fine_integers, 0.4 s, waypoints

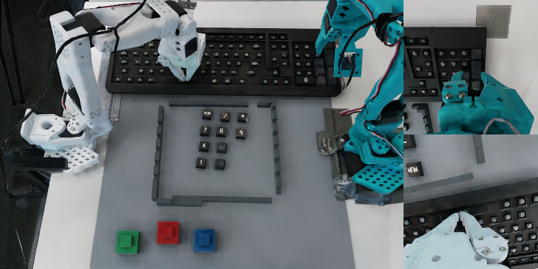R -147 -92 24, 0 0 -100, -15 -99 0, 0. L -202 178 49, -2 2 -100, -5 100 2, 26. Camera 228 -9 582, -42 -5 -91, -8 100 -1
-14703,-9177,2410,-31327,2340,-2,0,-20198,17783,4872,780,-31241,-349,2644

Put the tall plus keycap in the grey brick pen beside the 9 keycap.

-14701,-9180,2406,-31332,2356,-12,0,-20629,18274,4674,748,-31226,-349,2684
